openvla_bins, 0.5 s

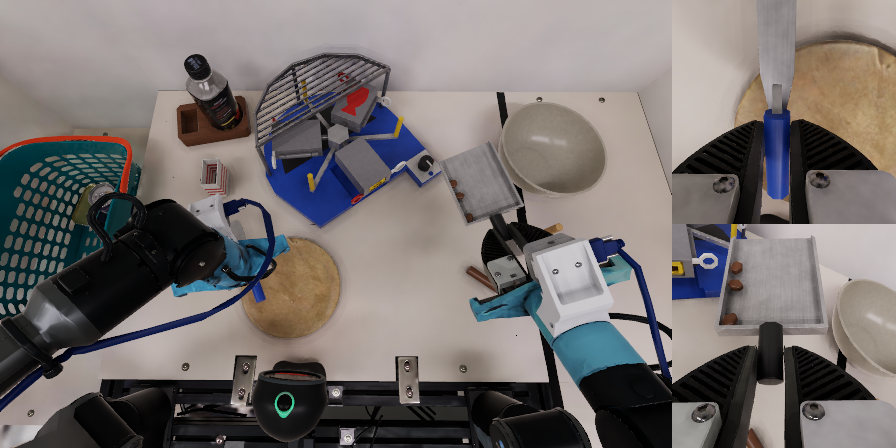R 233 17 428, -7 -63 77, 91 -35 -20, 16. L -141 85 521, 2 27 96, 92 -38 9, 15. Camera 588, 0 -30 -95

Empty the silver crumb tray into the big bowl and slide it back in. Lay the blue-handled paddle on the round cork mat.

163 110 111 116 105 175 0 165 125 129 129 112 67 0
